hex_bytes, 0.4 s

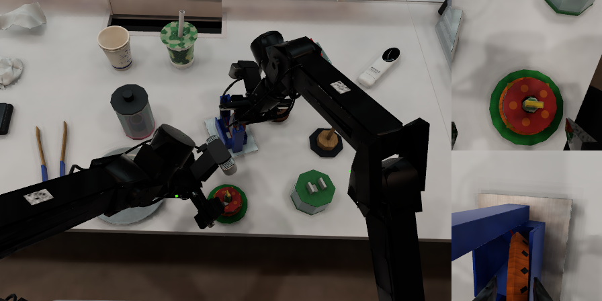R 47 675 432, -40 91 4, 88 37 30, 27. L -14 662 265, 58 78 23, 47 -9 -88, 82. Camera 737, 2 88 47, 100 -2 0

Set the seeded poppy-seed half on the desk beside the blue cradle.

7FE7FE8028037FF800B3D8357917DC76A7607BA125
